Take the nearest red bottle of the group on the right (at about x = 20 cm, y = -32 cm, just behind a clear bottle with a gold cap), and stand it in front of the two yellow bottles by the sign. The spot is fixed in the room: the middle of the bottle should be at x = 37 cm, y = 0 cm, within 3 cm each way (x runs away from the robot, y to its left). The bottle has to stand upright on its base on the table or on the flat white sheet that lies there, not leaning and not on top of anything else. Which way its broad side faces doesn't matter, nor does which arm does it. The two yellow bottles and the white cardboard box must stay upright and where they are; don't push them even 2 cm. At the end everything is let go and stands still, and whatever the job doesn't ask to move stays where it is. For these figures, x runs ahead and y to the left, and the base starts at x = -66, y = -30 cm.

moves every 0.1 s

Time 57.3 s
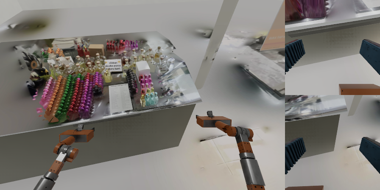C545 R602689384504566575600496498088e603653250 L405703369501568573600499499088e397655236 E500545

L501494500500502500500 B500500498
R499504497 L498488499499503501500
R499504497 L499473499498508502500
R500502498 L501461498498513502500
L506448500497520504500
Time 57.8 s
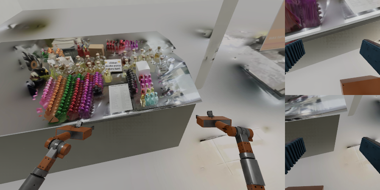C545 R602689384504566575600496498088e603653250 L408691368512572568598500482088e384652241 E500545

L511442499496526505500
L516440502496529505500
L519446502496530506500
L525450503496530505500
L530453503496530505500
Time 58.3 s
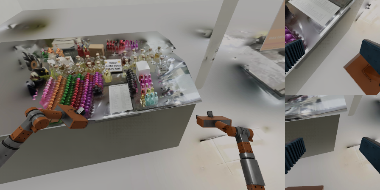C545 R602689384504566575600496498088e603653250 L423664366540580546573502432088e358633268 E500545

L538456505496529505500
L544459505496528505500
L544466506497522503500
L539474506498516502500
L527485503499510501500
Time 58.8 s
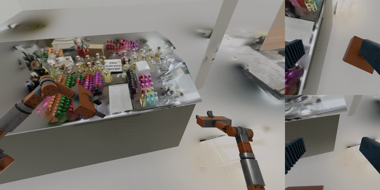C545 R602689384504566575600496498088e603653250 L445648366549585520539500408088e362618295 E500545

L516490503500504500500
L506495502
L501498501
hold
L498500501
L498500501
L498500501
hold
B505500500
B510500500
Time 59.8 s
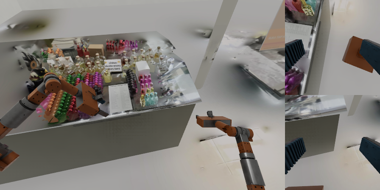C545 R602689384504566575600496498088e603653250 L448647367549585519536500407088e365617299 E500545

B515500500
B518500500
B519500500
B519500500
B519500500
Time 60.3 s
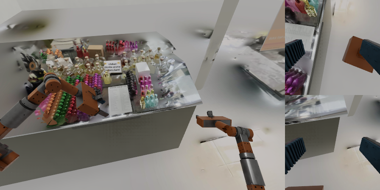C545 R602689384504566575600496498088e603653250 L448647367549585519536500407088e365617298 E500545

B519500500
B519500500
B519500500
B519500500
B518500500
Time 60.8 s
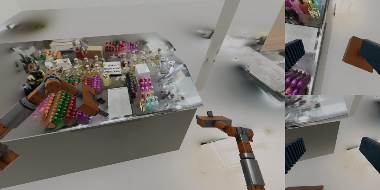C545 R602689384504566575600496498088e603653250 L448647367549585519536500407088e365617298 E500545

B518500500
B518500500
B519500500
B519500500
B519500500
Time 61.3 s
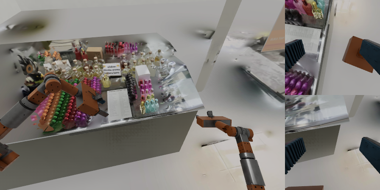C545 R602689384504566575600496498088e603653250 L448647367549585519536500407088e365617298 E500545

B519500500
B519500500
B519500500
B519500500
B519500500
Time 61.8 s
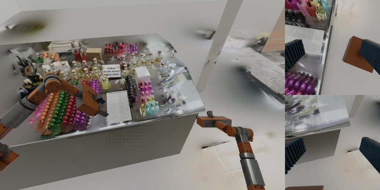C545 R602689384504566575600496498088e603653250 L448647367549585519536500407088e365617298 E500545

B519500500
B519500500
B519500500
B518500500
B518500500
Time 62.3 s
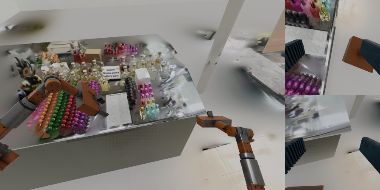C545 R602689384504566575600496498088e603653250 L448647367549585519536500407088e365617298 E500545

B518500500
B519500500
B519500500
B519500500
B519500500
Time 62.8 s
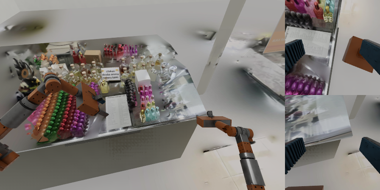C545 R602689384504566575600496498088e603653250 L448647367549585519536500407088e365617298 E500545

B519500500
B519500500
B519500500
B519500500
B519500500
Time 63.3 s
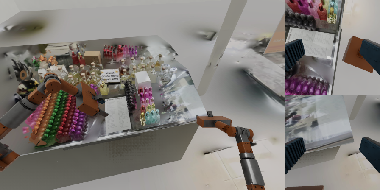C545 R602689384504566575600496498088e603653250 L448647367549585519536500407088e365617298 E500545

B519500500
B519500500
B518500500
B518500500
B518500500
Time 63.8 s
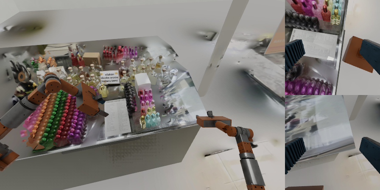C545 R602689384504566575600496498088e603653250 L448647367549585519536500407088e365617298 E500545

B519500500
B519500500
B519500500
B519500500
B519500500
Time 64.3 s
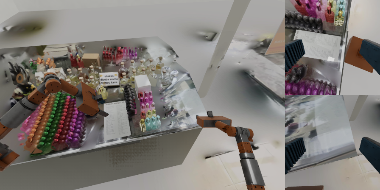C545 R602689384504566575600496498088e603653250 L448647367549585519536500407088e365617298 E500545

B519500500
B519500500
B519500500
B519500500
B519500500
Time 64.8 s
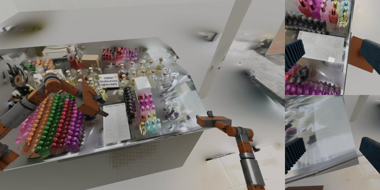C545 R602689384504566575600496498088e603653250 L448647367549585519536500407088e365617298 E500545

B519500500
B519500500
B518500500
B518500500
B518500500
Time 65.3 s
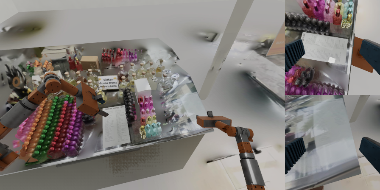C545 R602689384504566575600496498088e603653250 L448647367549585519536500407088e365617298 E500545

B519500500
B519500500
B514500500
B509500500
hold
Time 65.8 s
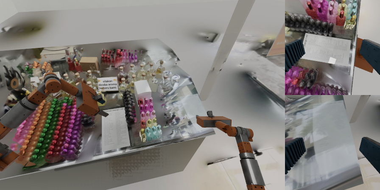C545 R602689384504566575600496498088e603653250 L448647367549585519536500407088e366617298 E500545

hold
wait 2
L505503500
L511507500
L525515500501501498491
L536521500501502496491
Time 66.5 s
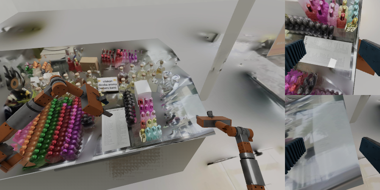C545 R602689384504566575600496498088e603653250 L455651368551584520536501407083e370621298 E500545

L547529498501502495482
L553534499502502494485
L555539499502502494482
L553540501501502494487
L544537502500501496492
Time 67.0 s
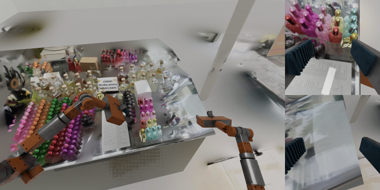C545 R602689384504566575600496498088e603653250 L481669369560577522534501406058e387632295 E500545

L536533503
L524523503
L514514502
L506506501
L502502500
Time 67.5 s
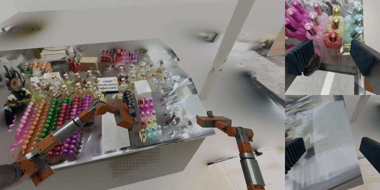C545 R602689384504566575600496498088e603653250 L490678370560577521534500406056e396634294 E500545

hold
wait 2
L504504501
L508508502
L515517504
L522525506
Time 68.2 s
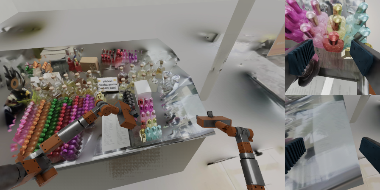C545 R602689384504566575600496498088e603653250 L495684372560577522534500406056e400635294 E500545

L520523505
L517519504
L511513503
L508509502
L504504502501501500460
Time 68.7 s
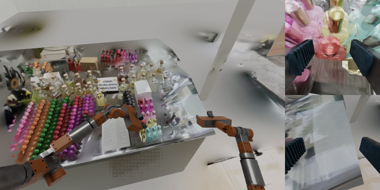C545 R602689384504566575600496498088e603653250 L502692373560577521533500406051e408635295 E500545

L501500500501501500460
L500500500500500500460
L500500500500500500467
L500500500500500500479
L499500500500500500482
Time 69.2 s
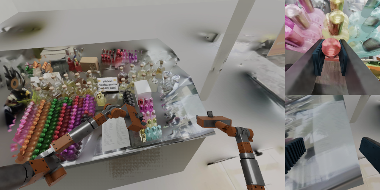C545 R602689384504566575600496498088e603653250 L502691374561576522533501405019e408634295 E500545

L500500500500500500482
L500500500500500500482
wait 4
L500494500
L500488500
L500477500
L500467501
L501462502
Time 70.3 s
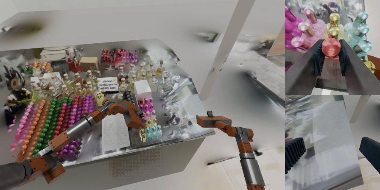C545 R602689384504566575600496498088e603653250 L502681373560577521532500405019e407633297 E500545

L501461501
L499458502
L497456503
L480458511500499500490
L464461518500498500490
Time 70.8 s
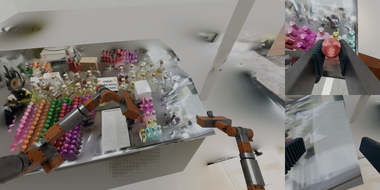C545 R602689384504566575600496498088e603653250 L499662374560577520532500405019e404628302 E500545

L450477525501493500490
L445492527501489500490
L442501526500487500490
L442501526500485500490
L441504526500484500490
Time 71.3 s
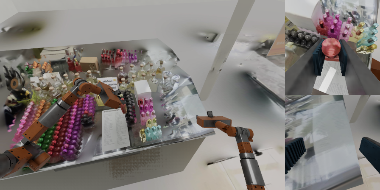C545 R602689384504566575600496498088e603653250 L467656390554577534553501415019e389626301 E500545

L442507526500483500490
L443513525499483500490
L446517523499484500490
L446523523500485500490
L448527522500486500490
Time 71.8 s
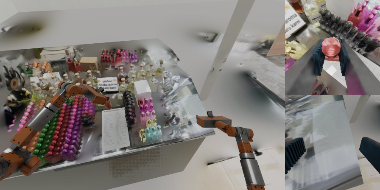C545 R602689384504566575600496498088e603653250 L438664404542577549576500435019e381628296 E500545

L451532520499489500490
L452535521500491500490
L462540516500495501490
L474543510
L486535505
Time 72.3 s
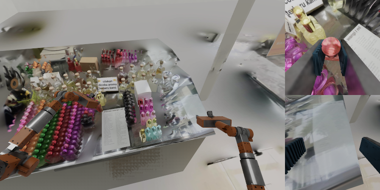C545 R602689384504566575600496498088e603653250 L418683412535577553582501443019e379628295 E500545

L495526501
L499518500
L500513500
L501506500
L500501500
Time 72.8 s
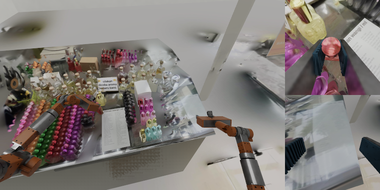C545 R602689384504566575600496498088e603653250 L417692413535577553583501444019e381629295 E500545

hold
hold
L500500500500501500531
L500501499500501500531
L500500500500500500525
L500500500500500500512
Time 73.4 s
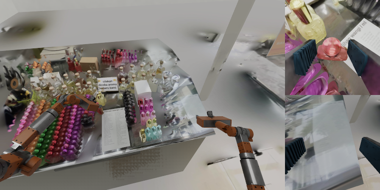C545 R602689384504566575600496498088e603653250 L417691413536577553582501443048e381628295 E500545

hold
hold
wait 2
L498495497
L496490493
L490479486
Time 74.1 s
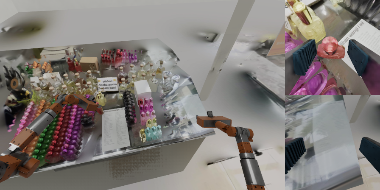C545 R602689384504566575600496498088e603653250 L417688411536577552582501443049e378629293 E500545

L485471479
L483469477
L483468477
L487477484
L492486490
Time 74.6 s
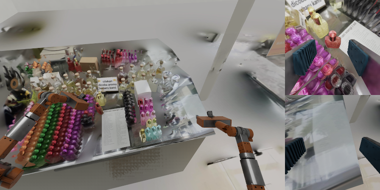C545 R602689384504566575600496498088e603653250 L409673401536577553582501443049e367630285 E500545

L496494495
L499499499
L500500500
hold
hold
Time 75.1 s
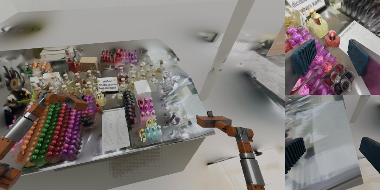C545 R602689384504566575600496498088e603653250 L409672400536577553582501443049e366630284 E500545

hold
hold
hold
hold
hold
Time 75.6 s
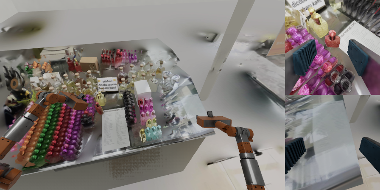C545 R602689384504566575600496498088e603653250 L409672400536577553582501443049e366630284 E500545

hold
hold
hold
hold
hold
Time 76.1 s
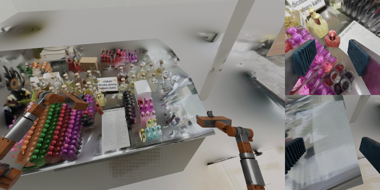C545 R602689384504566575600496498088e603653250 L409672400536577553582501443049e366630284 E500545

done
